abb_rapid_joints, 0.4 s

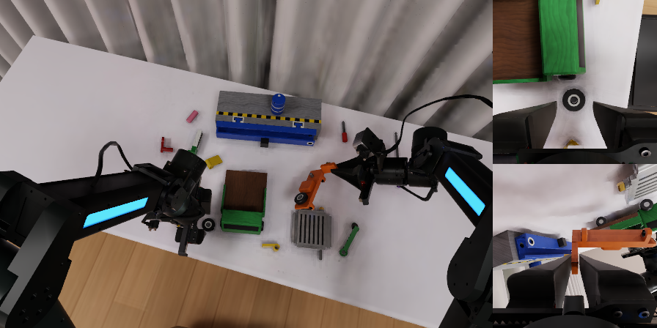R joints -6 140 97 -47 -57 -71, 456 -141 86, 8 85 -53, -93 25 27, 8. L joints -16 112 52 -24 14 -109, 293 128 30, 1 -26 -97, -100 -6 1, 43. Camera 149 6 763, 38 7 -92, 20 -98 0
T_ROB_R: MoveAbsJ [-5.9,140.1,97.3,-46.8,-57.1,-71.4], vmax, fine, tool0;
T_ROB_R: g_MoveTo 8.0;
T_ROB_L: MoveAbsJ [-15.8,112.4,52.0,-24.5,13.7,-109.2], vmax, fine, tool0;
T_ROB_L: g_MoveTo 42.9;

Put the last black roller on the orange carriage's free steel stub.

T_ROB_R: g_MoveTo 0.0;
T_ROB_L: MoveAbsJ [-16.3,114.4,51.6,-21.7,13.6,-109.6], vmax, fine, tool0;
T_ROB_L: g_MoveTo 43.4;
